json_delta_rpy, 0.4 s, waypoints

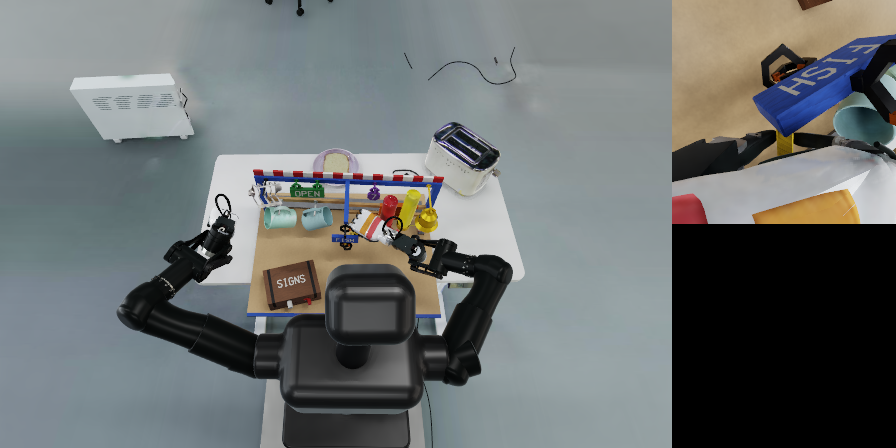R 464 -22 163, 15 41 -90, 36 82 44, 11, tips -43 126 186, -51 167 198, -51 123 149, -71 125 142, -93 128 136. L 378 392 247, -20 4 -98, 96 20 -19, 60, tips -1 124 174, 2 205 183, 17 140 131, 32 150 122, 53 158 115. Camera -172 33 1299, 51 1 -86, 3 -100 0

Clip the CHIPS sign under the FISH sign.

{"right": {"position": {"x": -11.6, "y": -10.9, "z": -24.0}, "rotation": {"roll": 15.7, "pitch": 12.5, "yaw": -14.0}, "grip": 0.00, "thumb": {"thumb_x": -0.2, "thumb_y": -0.7, "thumb_z": 0.2}, "index": {"index_x": 0.0, "index_y": 0.5, "index_z": 0.1}}, "left": {"position": {"x": 0.0, "y": 0.2, "z": 0.1}, "rotation": {"roll": 0.0, "pitch": 0.0, "yaw": -0.1}, "grip": 0.68, "thumb": {"thumb_x": 0.0, "thumb_y": 0.1, "thumb_z": 0.0}, "index": {"index_x": 0.1, "index_y": -0.5, "index_z": 0.1}, "little": {"little_x": 0.0, "little_y": 0.0, "little_z": -0.1}}}
